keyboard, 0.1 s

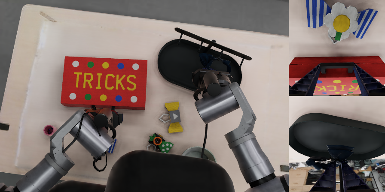R 209 1146 299, 5 89 46, -99 -1 12, 15. L -136 1170 159, 1 97 26, -100 0 4, 76. Camera 1222, 0 98 18, 100 0 0

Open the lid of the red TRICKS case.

R> a1 f3 s1 x5 L> x6
